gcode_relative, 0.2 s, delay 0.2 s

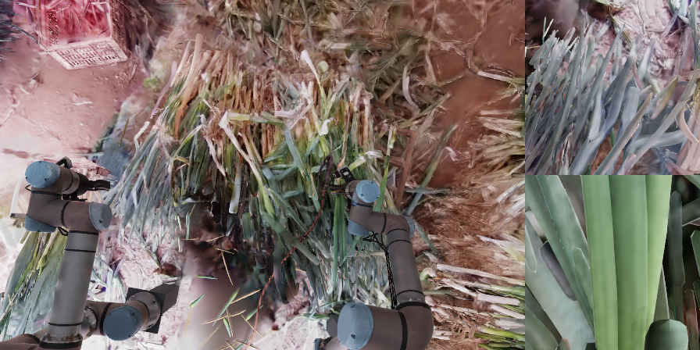R 644 -288 479, 14 12 -98, -6 99 11, 31. L 451 631 720, -1 0 -100, -26 97 1, 88. Camera 405 5 1937, 16 3 -99, 17 -99 0

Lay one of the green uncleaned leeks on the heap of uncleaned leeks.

T1 G91 G1 X0.2 Y12.1 Z35.8 A0.0 B0.0 C0.0 S0.0
T2 G91 G1 X0.0 Y0.0 Z0.0 A0.0 B0.0 C0.0 S87.3
